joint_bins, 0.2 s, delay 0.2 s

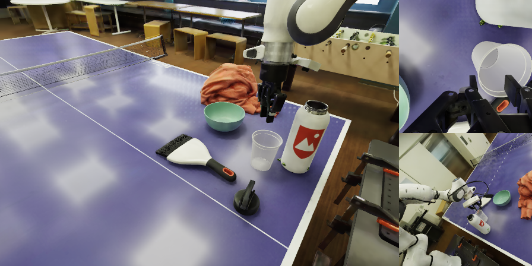R joints -40 19 37 -131 -10 139 -43, 503 -3 164, -11 10 -99, -72 68 15, 40. Camera 328 588 506, 48 -65 -58, -79 -61 2

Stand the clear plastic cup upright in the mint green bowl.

128 128 128 128 128 128 128 117
